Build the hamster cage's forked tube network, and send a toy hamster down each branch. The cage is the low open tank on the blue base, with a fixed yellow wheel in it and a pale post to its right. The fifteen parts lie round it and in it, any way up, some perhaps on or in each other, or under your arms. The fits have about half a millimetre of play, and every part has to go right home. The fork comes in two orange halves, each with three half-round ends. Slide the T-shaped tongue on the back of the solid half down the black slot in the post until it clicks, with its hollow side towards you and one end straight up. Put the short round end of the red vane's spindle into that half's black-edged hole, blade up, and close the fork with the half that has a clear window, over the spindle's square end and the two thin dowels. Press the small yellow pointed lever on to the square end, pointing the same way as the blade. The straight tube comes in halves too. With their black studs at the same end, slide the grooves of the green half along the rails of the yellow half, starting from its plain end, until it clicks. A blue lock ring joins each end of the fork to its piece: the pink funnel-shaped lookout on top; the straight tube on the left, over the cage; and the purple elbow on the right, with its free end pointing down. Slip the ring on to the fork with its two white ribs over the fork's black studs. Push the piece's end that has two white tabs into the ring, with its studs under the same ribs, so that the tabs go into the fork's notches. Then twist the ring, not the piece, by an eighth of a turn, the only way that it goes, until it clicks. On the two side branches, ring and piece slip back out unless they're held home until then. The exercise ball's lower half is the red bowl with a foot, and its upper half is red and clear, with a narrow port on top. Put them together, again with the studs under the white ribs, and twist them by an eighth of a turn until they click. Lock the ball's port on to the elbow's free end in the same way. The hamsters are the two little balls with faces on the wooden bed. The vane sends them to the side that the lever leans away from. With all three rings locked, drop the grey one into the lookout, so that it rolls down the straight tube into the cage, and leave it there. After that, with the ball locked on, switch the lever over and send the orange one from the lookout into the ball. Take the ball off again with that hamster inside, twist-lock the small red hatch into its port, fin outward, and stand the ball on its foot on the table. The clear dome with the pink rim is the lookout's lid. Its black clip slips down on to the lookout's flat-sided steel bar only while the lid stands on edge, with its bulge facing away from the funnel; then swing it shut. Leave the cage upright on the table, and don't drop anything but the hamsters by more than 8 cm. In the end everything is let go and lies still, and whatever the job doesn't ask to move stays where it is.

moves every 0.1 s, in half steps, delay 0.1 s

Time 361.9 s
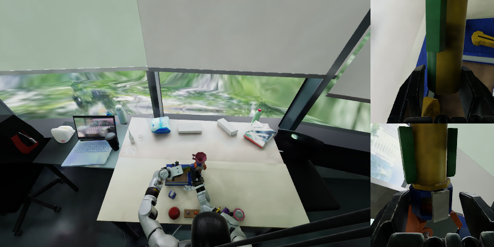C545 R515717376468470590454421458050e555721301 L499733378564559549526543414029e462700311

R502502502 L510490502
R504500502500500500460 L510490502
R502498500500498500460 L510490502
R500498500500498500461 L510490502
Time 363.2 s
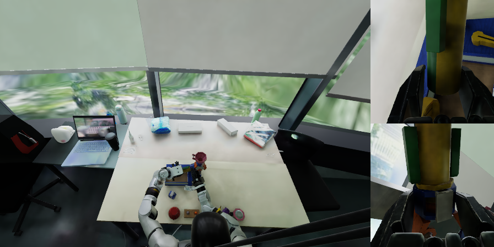C545 R515718377468471590454422458040e556721302 L499733378564559549526543414029e462700311

L510492502
R500500502486508501490 L508492502
R500500502474514501490 L508492502
R498500500466518500490 L510492500
R498500496468518498490 L510492500
R500500494470518495490 L510492500
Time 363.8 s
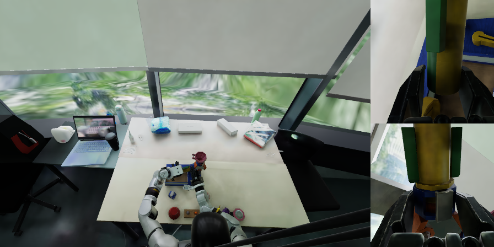C545 R515718377476484596452416474040e556720302 L499733379564559549526543414029e462700311

R500500494470518495490 L510492500
R500500496482510497490 L510492500
R500500496492504498490 L510492502
L510492502
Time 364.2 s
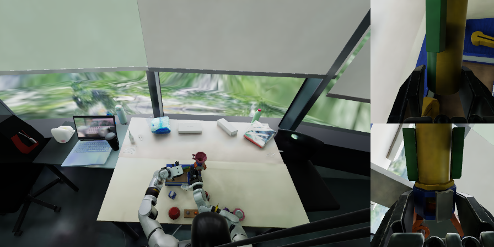C545 R515718376484500599449414492040e556718304 L499733378564559549526543414029e462700311

L508492502
L508492502
L510492502
L508492502
L508492502
R498498498498502500490 L508492502
R498500496496504498490 L510492502
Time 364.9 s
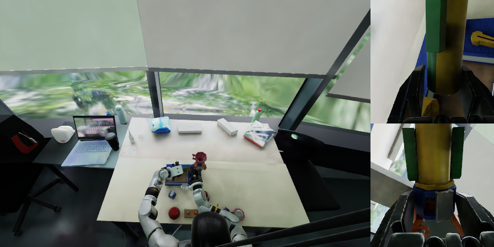C545 R515718376485501599449414493040e556718304 L499733378564559549526543414029e462700311

R502500498 L508492502
L508492502
L508492502
L508492502
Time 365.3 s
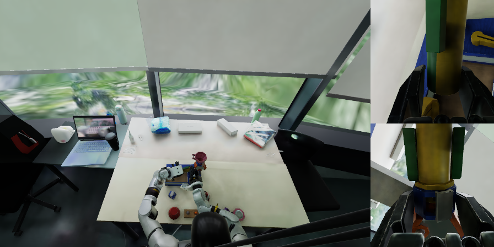C545 R515718376486503599448414495040e556718305 L499733378564559549526543414029e462700311

L508492502
L508492502
L508492502
L508492502
L504496502502500498490
L500500500500500500490
L502500500500500500514
L502500500500500500514
L502498502500500500511
L488504503
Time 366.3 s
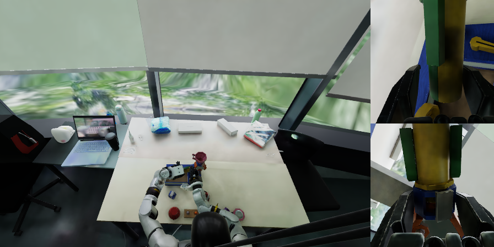C545 R515718376486503599448414495040e556718305 L501732378566558548525544414040e462700311

L486508501
L486510501
L486510501
L486510499
L484508499
L474498491
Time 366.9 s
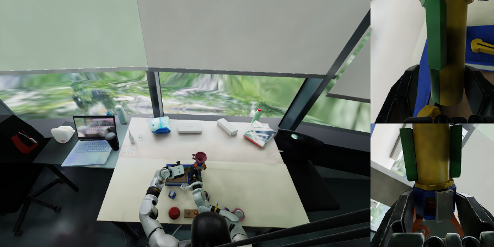C545 R515718376486503599448414495040e556718305 L502732378566557548525544414041e462700311

L461490484496496502500
L455484476496496502500
L459484472
L471492481
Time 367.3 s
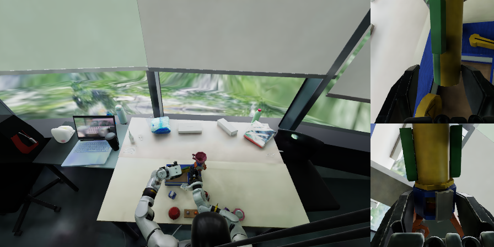C545 R515718376486503599448415495040e556718305 L497728376566557549525545414041e458699309

L484502491
L488508497494496500500
L486510497494496502500
L486510499496496502500
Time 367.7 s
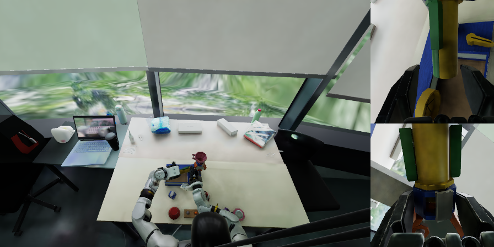C545 R515718376486503599448415495040e556718305 L496727374566557549524545414041e456698307

L486510499496496502500
L484510499496494502500
L484510499496494502500
L484510499496494502500
L482510501496494502500
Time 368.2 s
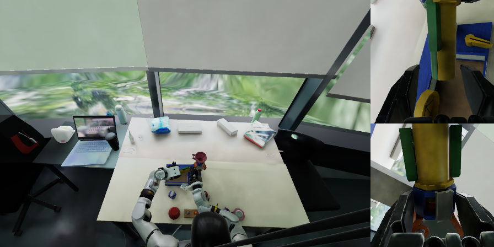C545 R515718376486503599448415495040e556718305 L496726374566557548524545414041e456698307

L482510501496494502500
L482510501496494502500
L482510501496494502500
L482510501496494502500
L482510501496494502500
L484510501496496502500
L490506500
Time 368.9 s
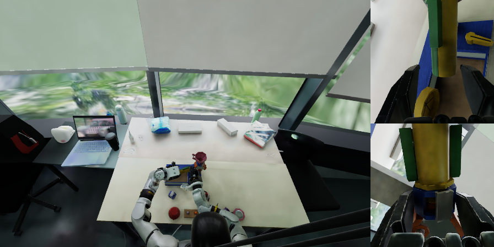C545 R515718376486503599448415495040e556718305 L495727374565558549525544414041e456698307

L494504498
hold
hold
R502500498490506500490
R502500498480512501490
